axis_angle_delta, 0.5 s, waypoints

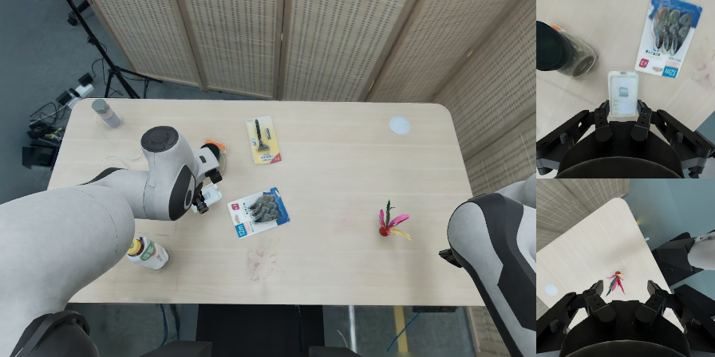R 364 -400 262, 0 0 -100, -88 48 0, 85. L 484 197 75, -4 -2 -100, -82 -57 4, 53. Camera 224 -4 882, 38 0 -92, 4 -100 1

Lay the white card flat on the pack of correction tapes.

right position: 0.0 0.0 0.0; gripper: 8.5
left position: -1.5 -14.0 -1.1; rotation: 0.08 -0.17 -0.98 13.3; gripper: 1.3
